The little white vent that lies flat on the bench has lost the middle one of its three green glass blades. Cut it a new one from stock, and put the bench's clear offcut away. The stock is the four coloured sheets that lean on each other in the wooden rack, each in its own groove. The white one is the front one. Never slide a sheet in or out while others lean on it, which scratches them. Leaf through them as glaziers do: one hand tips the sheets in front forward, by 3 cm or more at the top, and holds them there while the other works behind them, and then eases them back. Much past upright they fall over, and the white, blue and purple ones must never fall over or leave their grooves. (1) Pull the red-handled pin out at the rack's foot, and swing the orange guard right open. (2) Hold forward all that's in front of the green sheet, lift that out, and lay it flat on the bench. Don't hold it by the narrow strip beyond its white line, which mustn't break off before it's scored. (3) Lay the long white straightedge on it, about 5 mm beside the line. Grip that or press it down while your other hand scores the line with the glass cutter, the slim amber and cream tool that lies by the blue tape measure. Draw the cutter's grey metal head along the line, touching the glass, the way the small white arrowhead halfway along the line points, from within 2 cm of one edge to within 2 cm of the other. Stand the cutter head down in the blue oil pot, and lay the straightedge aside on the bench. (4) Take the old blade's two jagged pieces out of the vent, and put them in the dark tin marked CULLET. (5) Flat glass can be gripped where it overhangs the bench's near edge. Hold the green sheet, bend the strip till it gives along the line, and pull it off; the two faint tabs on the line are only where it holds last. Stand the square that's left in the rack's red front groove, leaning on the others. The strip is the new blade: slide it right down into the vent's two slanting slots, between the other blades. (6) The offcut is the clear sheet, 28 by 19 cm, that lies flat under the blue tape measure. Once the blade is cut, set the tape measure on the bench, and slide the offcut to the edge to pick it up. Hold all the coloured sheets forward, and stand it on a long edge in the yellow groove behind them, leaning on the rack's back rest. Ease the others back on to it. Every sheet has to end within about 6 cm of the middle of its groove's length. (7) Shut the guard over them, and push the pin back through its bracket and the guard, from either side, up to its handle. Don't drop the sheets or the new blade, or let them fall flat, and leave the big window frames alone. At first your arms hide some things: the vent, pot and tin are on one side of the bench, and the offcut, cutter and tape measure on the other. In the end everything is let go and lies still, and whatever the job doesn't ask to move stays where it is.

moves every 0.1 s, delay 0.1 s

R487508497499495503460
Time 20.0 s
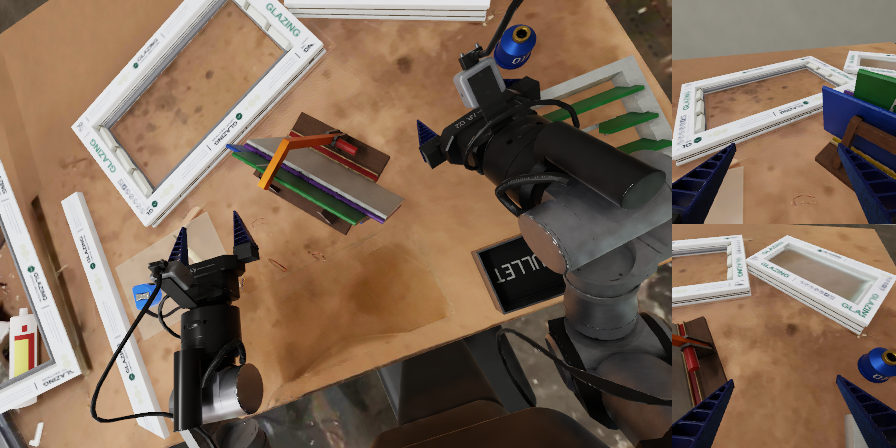C577 R517633306459558570585497553104e567631214 L413634263474525593596501527104e453629138

R474515494499491505460
R474519493498491505460e519498498
R473520493497490506471e526495505
R473522494496489505483
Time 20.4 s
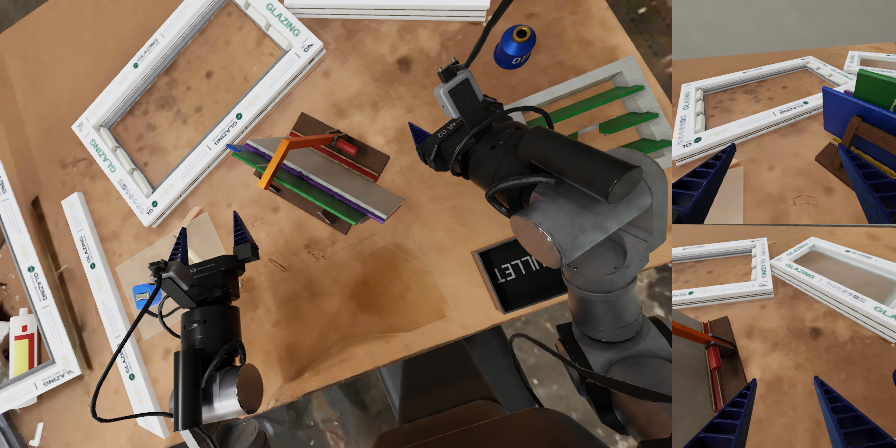C577 R507638304446556563578504562053e570630213 L413634263474525593596501527104e453629138

R478519495496491504494
R477516495494491506500e514494514
R473518494492489508500e515492520
R484513498495493504500
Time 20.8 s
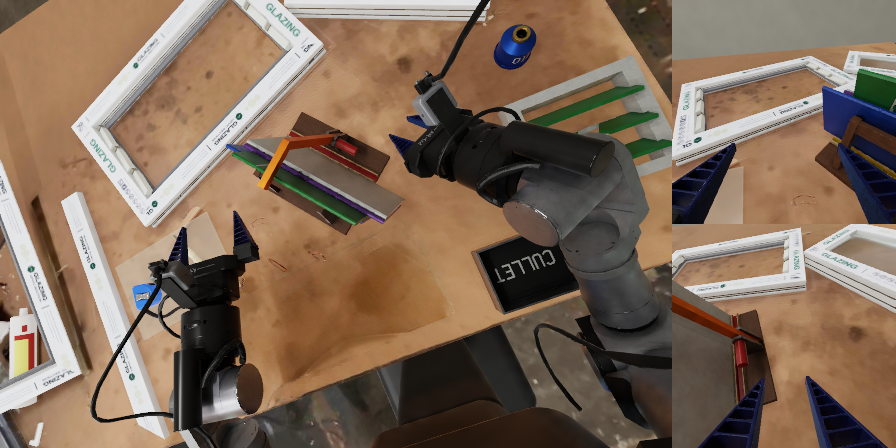C577 R496645301432554550567516573042e576628217 L413634263474525593596501527104e453629138

R485510497494494503500
R479509495493492504500
R481510496494493504500
R485507497495495503500e501495514
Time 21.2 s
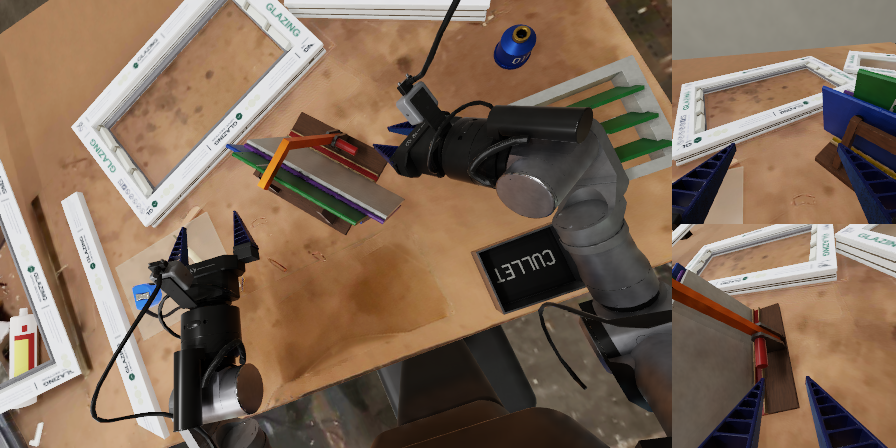C577 R489650299425554537557527578042e576627223 L413634263474525593596501527104e453629138

R488506497496496502500e502495514
R489504497497496501500
R491504497497496501500
R493503498498497501500
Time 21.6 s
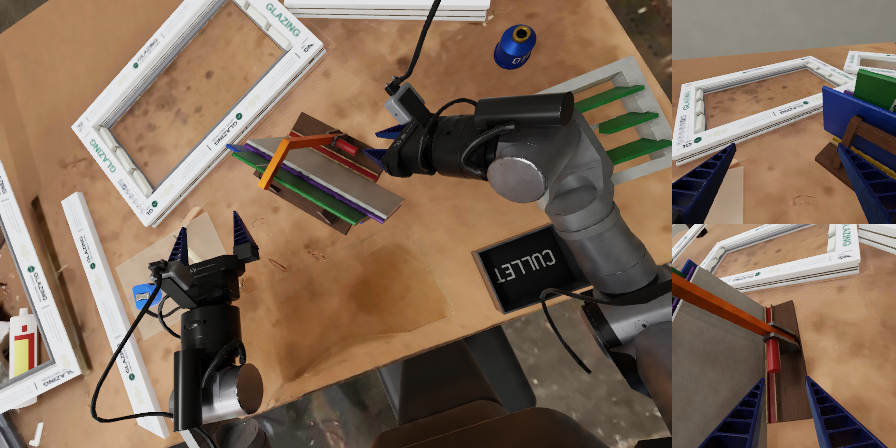C577 R484652297421554529551533579042e576625227 L413634263474525593596501527104e453629138

R495503498498498500500
R494502498498498500500
R493502498498498501500
R493503497498498501500
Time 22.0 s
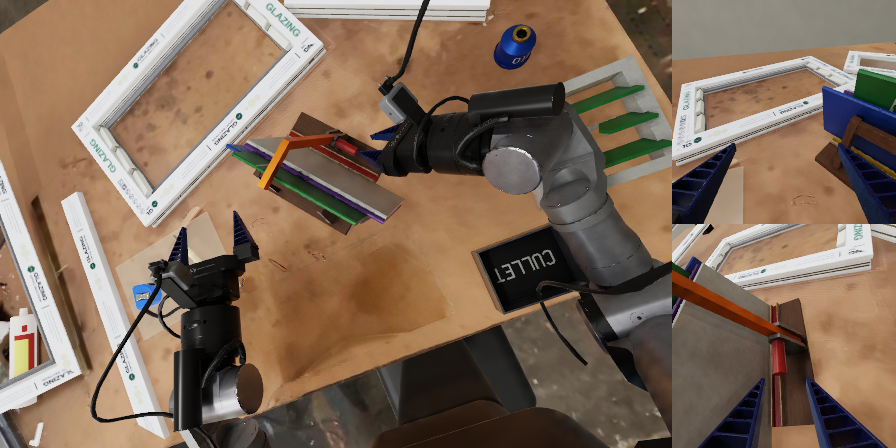C577 R482652297420554525549535580042e574625229 L413634263474525593596501527104e453629138

R496502498
R498500499
hold
hold
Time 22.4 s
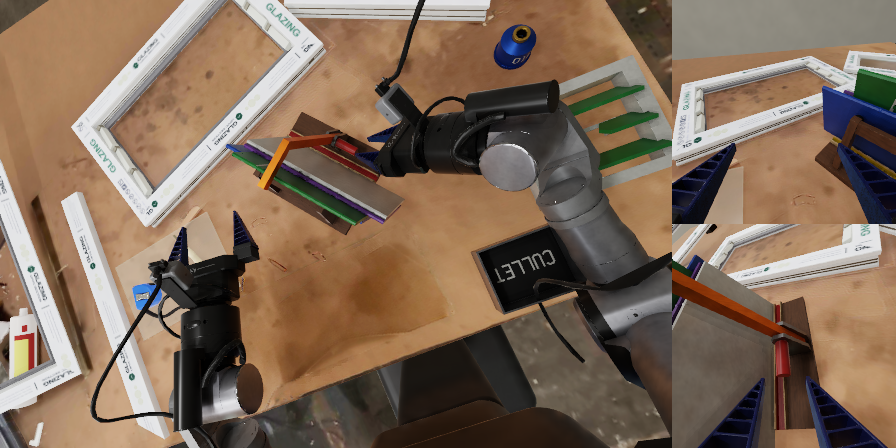C577 R480653296419554524548537580042e573625230 L413634263474525593596501527104e453629138

hold
R492504501
R486508503
R485509503
R490506502500499500500
R492505502e499497507
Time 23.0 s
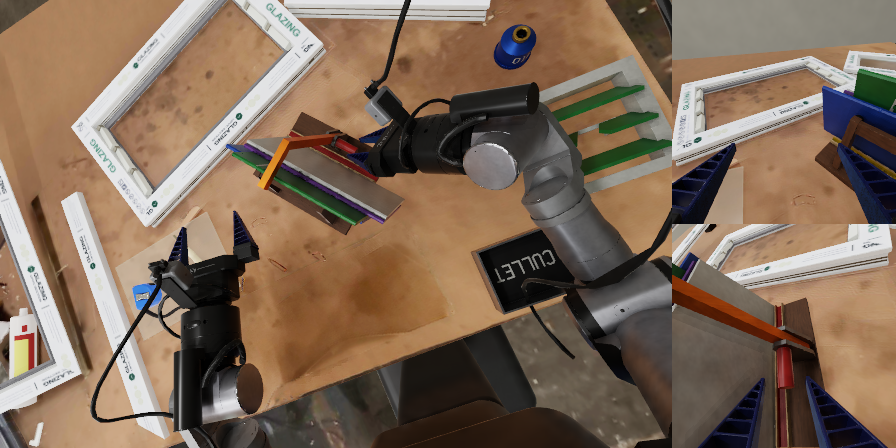C577 R476656297419554523547537580042e570625231 L413634263474525593596501527104e453629138

R493504503e501497507
R494505502
R495504502
R495503502
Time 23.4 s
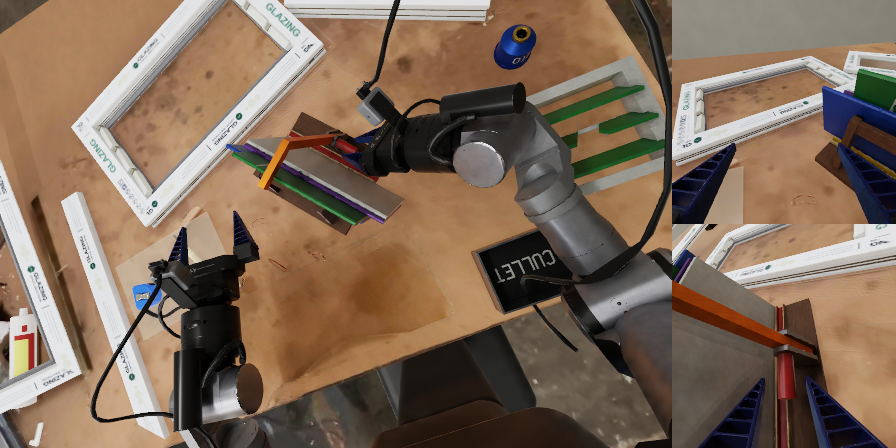C577 R473657298419554522547537580042e569624233 L413634263474525593596501527104e453629138

R495503502
R495503502
R497502501e503497505
R498501501e504497504
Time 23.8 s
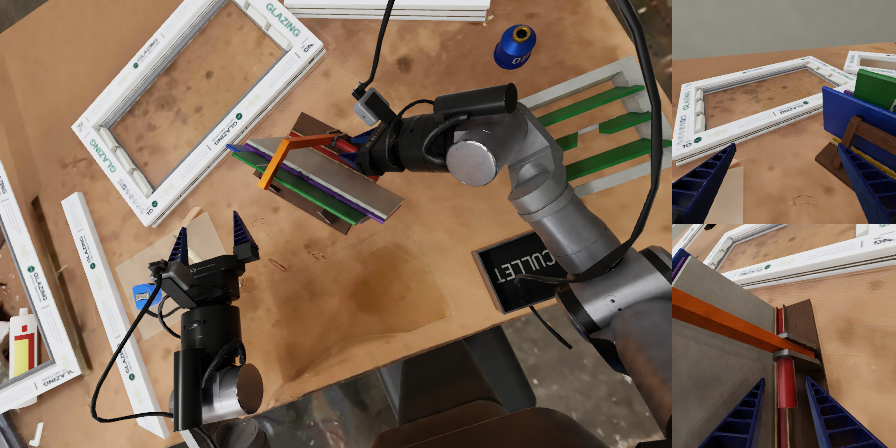C577 R471659298419554522547537580042e568624234 L413634263474525593596501527104e453629138

hold
R500500500500500500460
R500500500500500500460
R500500500500500500473
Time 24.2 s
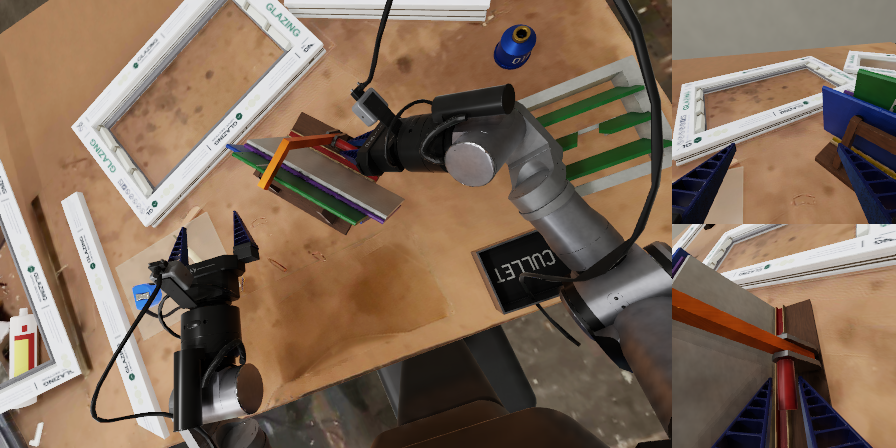C577 R471659298419554522547537580022e569623235 L413634263474525593596501527104e453629138

R500500500500500500485
R500500500500500500485
R500500500500500500485
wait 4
R507500496
R514500492
R518500490
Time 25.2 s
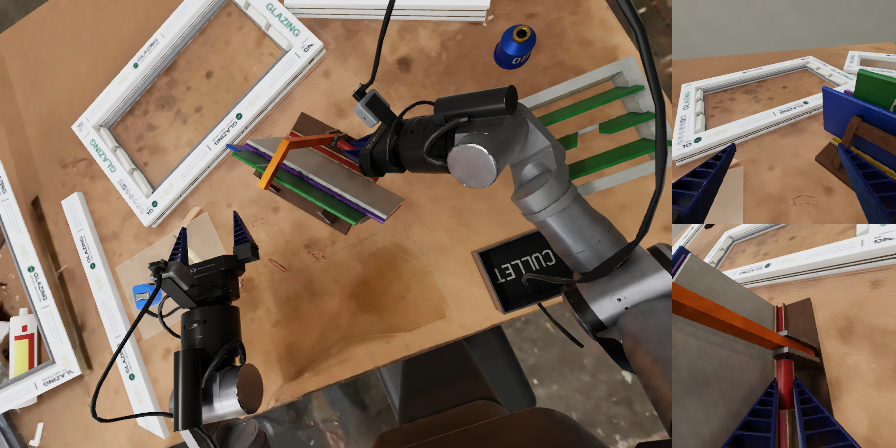C577 R473659297419554522546537581017e571624234 L413634263474525593596501527104e453629138

R518500490
R518500490
R519500491
R524502503507501496490
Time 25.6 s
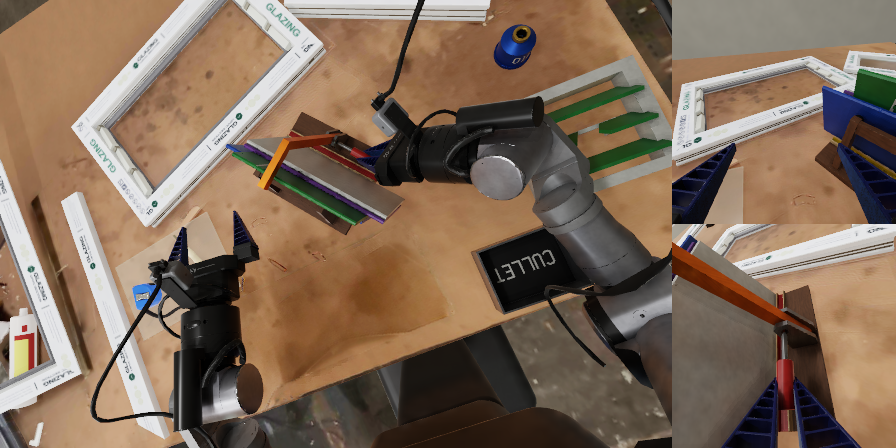C577 R479659293419554522546537581017e577624229 L413634263474525593596501527104e453629138

R528505515513501492490
R529505520515500491490
R529505520515500491490
R518503512509500495490
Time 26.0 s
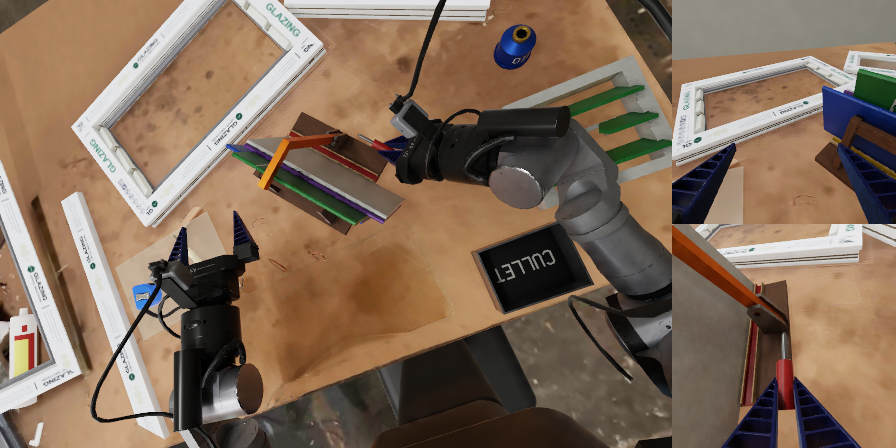C577 R490661299425557532549517585017e583623227 L413634263474525593596501527104e453629138

R514505509507500496490
R516507512509501495490
R513507508506501496490
R507509503503500498490
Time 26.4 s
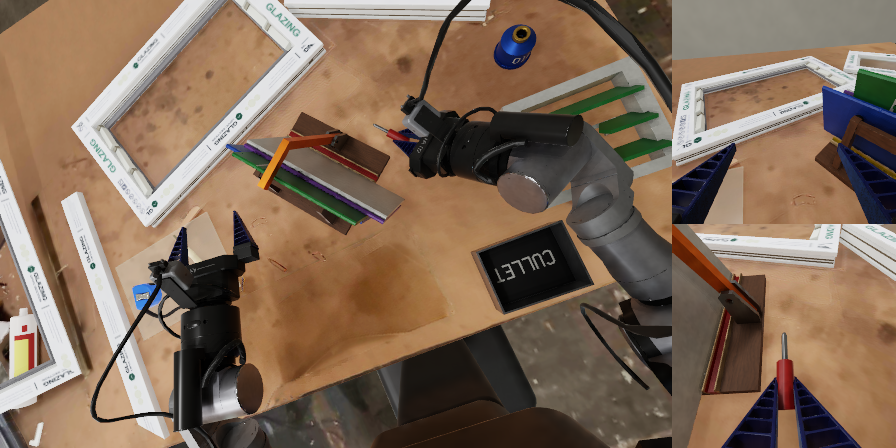C577 R496663303429558539550503586017e586623225 L413634263474525593596501527104e453629138

R505511503503500499490
R506513502
R504511501
R502509501
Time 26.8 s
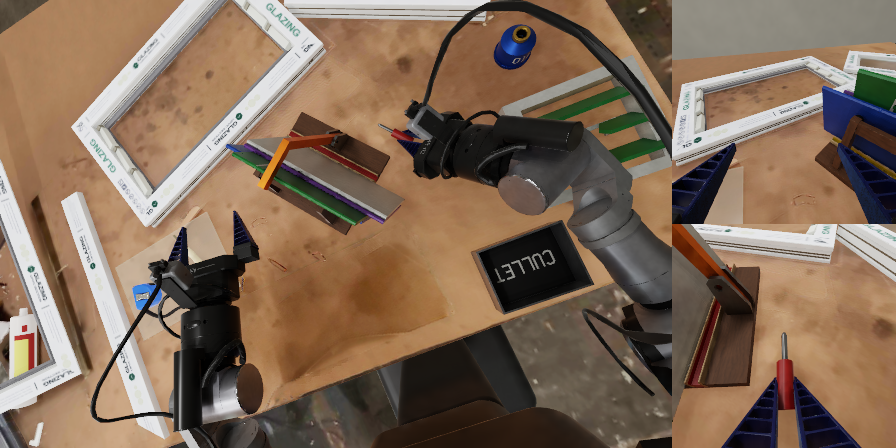C577 R498667304429557541550500586017e586623224 L413634263474525593596501527104e453629138

R501508500
R500507500
R500507500
R500507499
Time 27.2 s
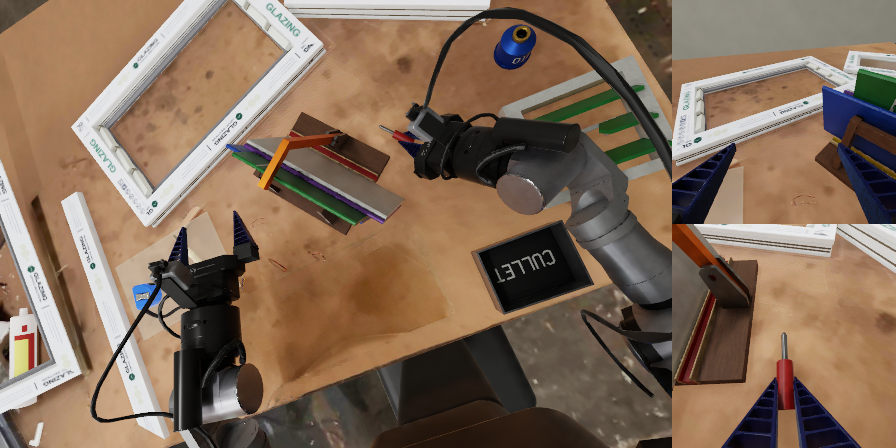C577 R498670305429557541550500586017e586623224 L413634263474525593596501527104e453629138

R500504500
R501502500500500499522
R501501500500500499522
R500500500500500500517
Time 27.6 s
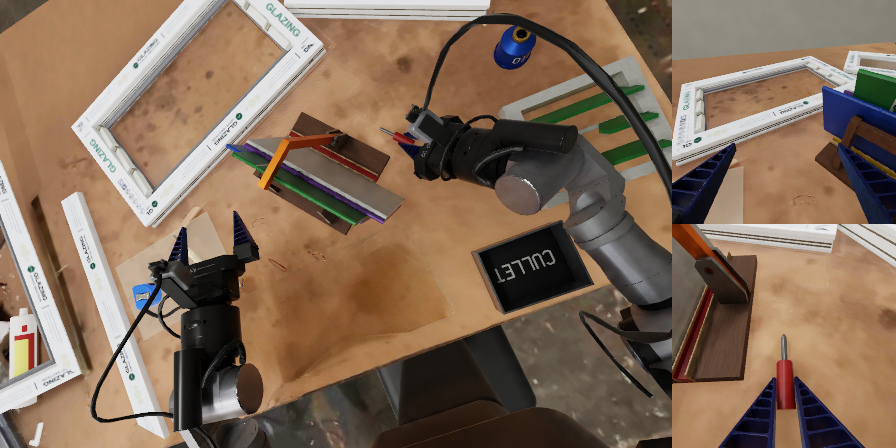C577 R499671304430558541550499586027e586623223 L413634263474525593596501527104e453629138

hold
hold
hold
hold
